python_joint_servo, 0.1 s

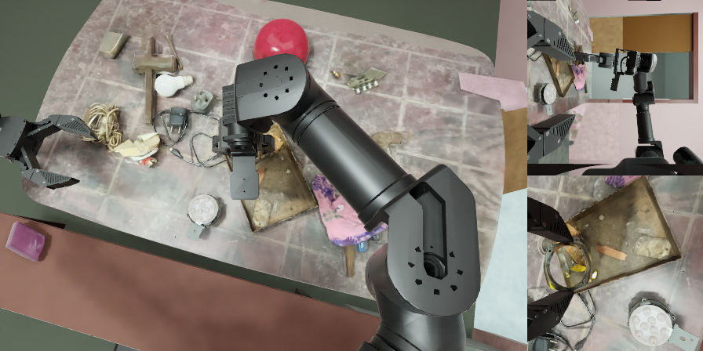R joints -91 -27 98 -74 23 -52 67, 492 -56 85, 15 5 -99, -27 96 1, 78. L joints 91 106 48 -90 88 -48 -73, 360 216 203, -1 -100 0, -100 1 -1, 86. Camera 270 -168 761, 25 8 -97, 25 -97 -1
right.servo_j([-1.590, -0.463, 1.715, -1.291, 0.403, -0.913, 1.177])
right.gripper.move(0.078)
left.servo_j([1.594, 1.851, 0.837, -1.563, 1.539, -0.831, -1.275])
left.gripper.move(0.086)

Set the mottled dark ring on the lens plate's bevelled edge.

right.servo_j([-1.585, -0.528, 1.709, -1.525, 0.280, -0.616, 1.330])
right.gripper.move(0.066)
left.gripper.move(0.087)
